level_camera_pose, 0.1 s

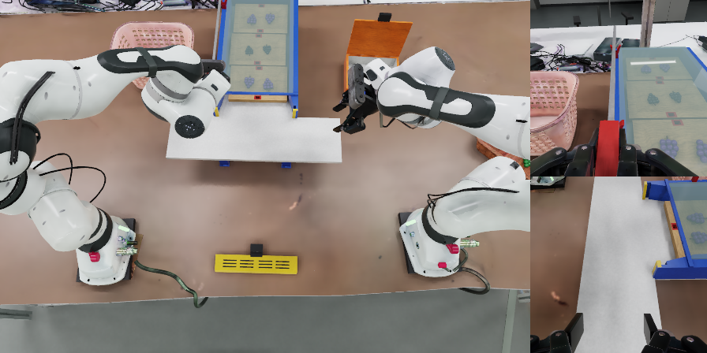R 201 1007 591, -57 82 2, 4 0 100, 66. L -179 990 756, 3 53 85, 100 0 -4, 21. Camera 1267, -1 93 38, 100 1 0
R550752398443582502504500600066 L455747439503553585600500496021

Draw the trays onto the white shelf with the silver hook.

L464745435504552585600500496000
